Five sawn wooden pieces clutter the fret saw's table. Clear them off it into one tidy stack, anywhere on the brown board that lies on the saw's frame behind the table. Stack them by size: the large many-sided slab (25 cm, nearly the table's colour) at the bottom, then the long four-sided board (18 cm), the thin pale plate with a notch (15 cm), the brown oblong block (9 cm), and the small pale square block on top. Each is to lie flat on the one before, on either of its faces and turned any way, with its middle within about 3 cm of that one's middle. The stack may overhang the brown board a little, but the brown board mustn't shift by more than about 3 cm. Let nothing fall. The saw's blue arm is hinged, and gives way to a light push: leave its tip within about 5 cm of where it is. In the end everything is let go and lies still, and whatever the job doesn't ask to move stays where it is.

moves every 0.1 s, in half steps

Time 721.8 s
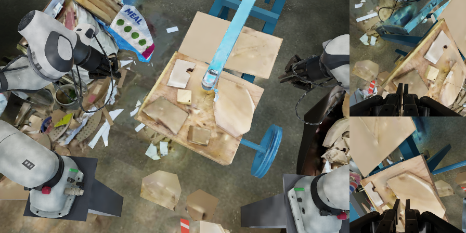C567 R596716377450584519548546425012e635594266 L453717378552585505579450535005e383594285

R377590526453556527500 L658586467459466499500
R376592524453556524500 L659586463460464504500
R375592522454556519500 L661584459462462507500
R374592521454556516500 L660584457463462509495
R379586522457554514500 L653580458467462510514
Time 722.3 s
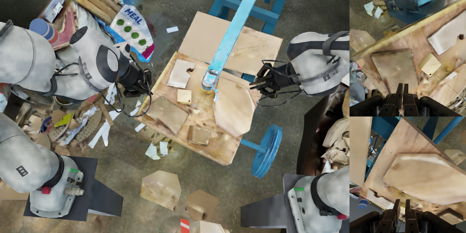C567 R573731378442580514512525404012e626593290 L481731367550587495569464563003e401593304

R385582522462552513500 L646576459472464512500
R396574524467548510500 L635568464477466510500
R403568523471544508500 L625562468482468509491
R415558524475538507500 L611554473486472508486
R420550525479534506500 L601548479488476507486
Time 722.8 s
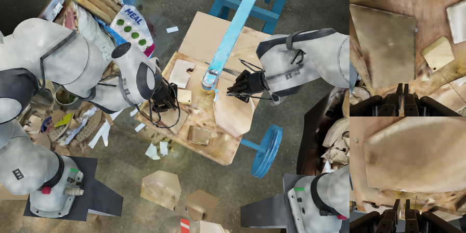C567 R555743379440579513485505401012e614598306 L504743359544589491558479579005e419599315

R431542529485526504500 L587540485492482503500
R437536530490520503500 L578536489497488502500
R441534532493514501500 L571532493498492501500
R441532532497510500500 L566530493500494500495
R450528527499508498500 L556524497500496500514
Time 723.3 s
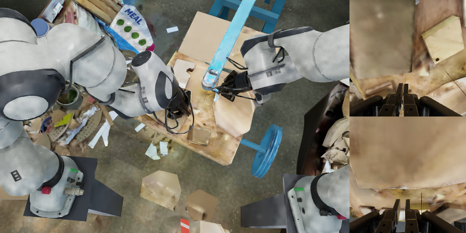C567 R544749383439578514477500403012e607603313 L516749355543590490554483582003e428604319

R459524522499506498500 L546520497
R474516515 L533512500
R484510512499506498500 L522506503503496500491
R492504509500506500500 L515502503503496500486
R492502506500506500500 L512500503503496500487
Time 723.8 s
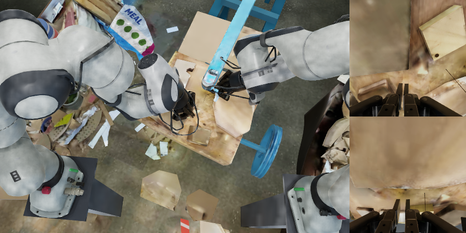C567 R541751385440579514477500403012e605606316 L519751355543590490554483583005e432606321

R494500505500506500500 L511500501
R494500505 L511500501
R494500505 L510500500
R494500505 L510500500
R494500505 L510502500
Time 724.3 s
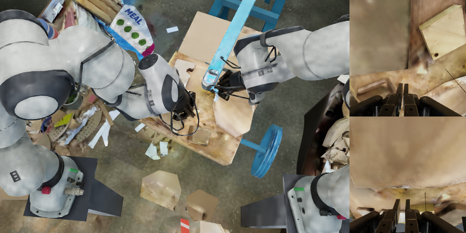C567 R541751385440579515476500403012e604606316 L520751355543590491553483583005e432606321

R492502503 L508502501
R494502502 L507502502
R496504501 L507502502
R498504501 L507502502
L506502501
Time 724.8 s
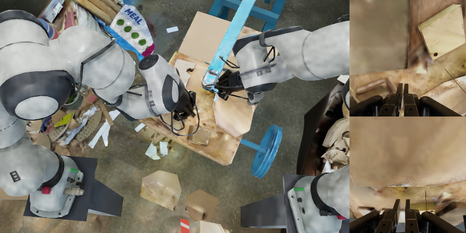C567 R540751385440579515475500403012e604606316 L520751355543590491553482583005e432606321

L504502499
hold
hold
hold
hold
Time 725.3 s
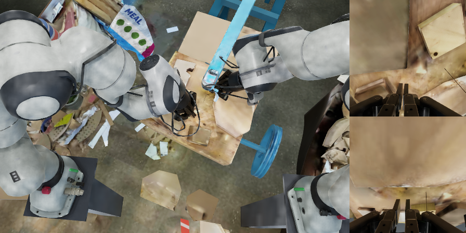C567 R540752386440579515475500403012e604606317 L520751355543590492553482583005e433607321

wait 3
R497516500 L500512500
R496532498 L499524498
R496542498 L499534498500502500495
R494546499499496498500 L497540500500504500514
R494534502 L498538501
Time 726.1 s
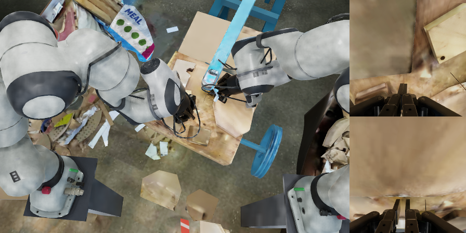C567 R540756385441579515475500403012e602608319 L520754354542590492552483583001e434608322

R495518504 L499532506
R513502497 L501518507500504497491
R533492487 L501508507500504497486
R546488481 L483500511501502494486
R557484475 L462494513
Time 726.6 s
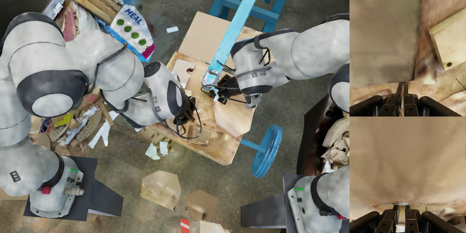C567 R540759385441580514476500403012e601610321 L520759354542590491553483583005e437610324

R568482469 L448492515
R578484464 L437488514
R577486462 L432486511
R571490461 L428482506
R555492464 L424482504
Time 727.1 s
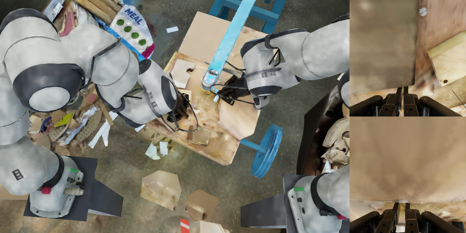C567 R547758383441579515475501403012e604607319 L514760358543590493552482584005e435610326

R542494466 L423482502499506498495
R533478474 L427484501497506500514
R528462478 L433484499496506498500
R544446475502492506500 L449482494498506497500
R560430473507486509500 L457484491498506497491
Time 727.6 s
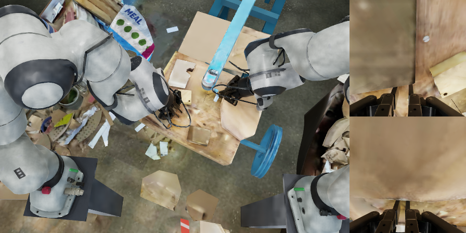C567 R550756382441579516476502403012e607605317 L506759360542590493552482584019e431607326

R589424468521472514509 L471468490498506497486
R611424460533460520509 L483450491498506497487
R625432452541452523522 L472428494498510491500
R631440443547448524513 L456414496497516487500
R626450436551448523525 L421420496497526477509
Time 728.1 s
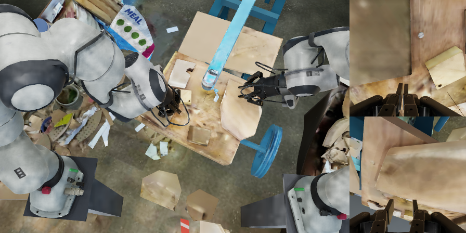C567 R571748381431570518500525403035e619600311 L505754361545589492554480582005e427605324

R616454431553450522513 L392430499501536469509
R603462427556452522525 L366446499505540461524
R594466423556454522513 L359454496507540454516
R582476420559458522512 L359462489513538449530
R575488418560460524500 L362468487516534446518
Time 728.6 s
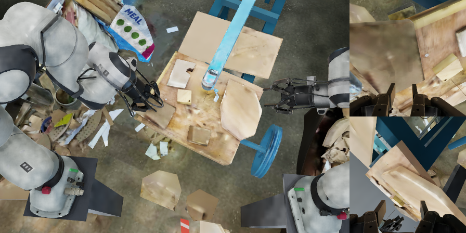C567 R592744372419554522520561424060e631600313 L483749363561577481566464566036e413599323

R559510417560464527500 L369474486524530443529
R548530416560466527500 L378480487528528442517
R534548417559468530500 L390488493531522440515
R525556422558470531500 L399498495534520440500
R515558432556476535500 L411516504538518439500
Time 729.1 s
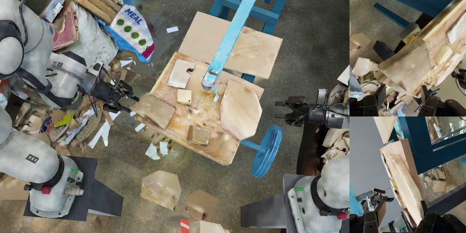C567 R602750361409534526522590462060e641612330 L460749364581556483557432546060e403601331

R510554436554480536500 L419530508541518439500
R504544443550484537500 L430540515541516439500
R497532448544486536500 L440542524543512438500
R493514459537488534500 L451542526541510439500
R490500467532490531500 L457538524541506439500
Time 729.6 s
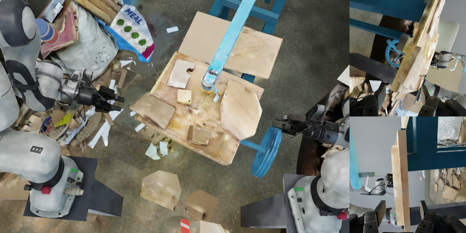C567 R604762355405511527510599493060e653637348 L448756369595529490530407521060e395616355

R472484481519492524500 L462530517538504445500
R457474488509492518500 L467520513535502447500
R454466490504492515500 L478506507529502456500
R458462492502494512500 L490494503526502462500
R473466491499496508500 L515484496519504472500
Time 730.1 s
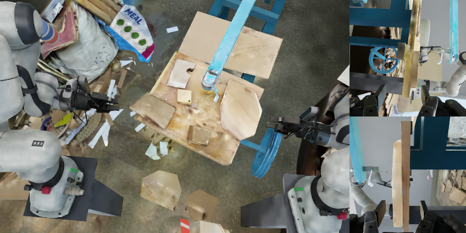C567 R598762355403503525503600501060e655644351 L444763372600507493507400504060e387637370

R484470490498498507500 L535476493512504480500
R491474489 L540470489509504485500
R494474489 L535466490507502489500
R494474489 L519472495507500492500
R494474489 L509476498506498495500
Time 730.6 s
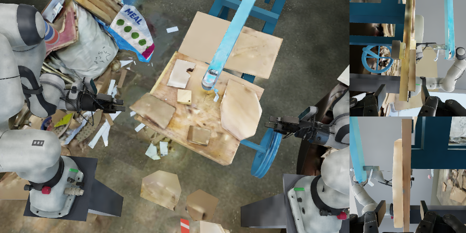C567 R597762355403503525503600501060e655644351 L449763371600502490502400502060e387640372

R494474489 L502478499506496495500
R494474489 L502478499506496495500
R494476489 L502478499506496495500
R497480490 L502478499506496495500
R499484493 L502478499506496495500
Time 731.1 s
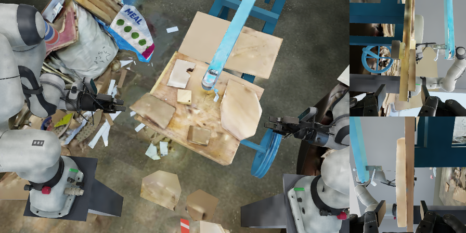C567 R596761354403501525501600500060e655644351 L449763371600502490502400501060e387640372

R502488496 L502478499505496496500
R503490498 L502480499
R503492498 L500482500
R503494498 L500484503
R503496498 L500484503
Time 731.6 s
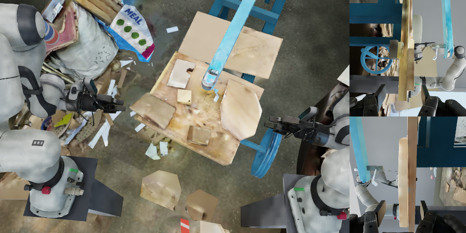C567 R596759354403501525501600501060e655643351 L450762370600501490501400500060e387640372

R503496498 L500484503
R502496496 L500484503
R502498496 L500484503
R503498495 L500484503
R503498495 L498486501
R503498495 L498490501
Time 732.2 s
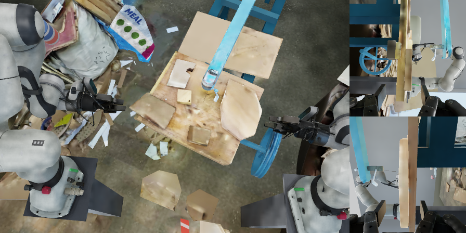C567 R596759354403501525501600500060e655642351 L450761370600500492500400500060e387640372

R503498495 L498492501
R503498495 L498496501
R502500496 L500496503
L500496503
L500496503
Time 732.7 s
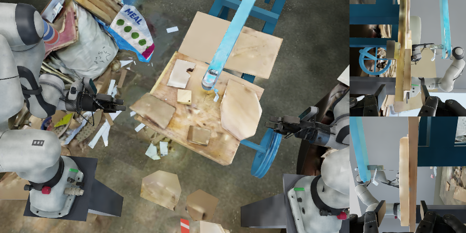C567 R596759354403501525501600500060e655642350 L450760370600500492500400499060e387639371

L500496503
L500496503
hold
hold
hold
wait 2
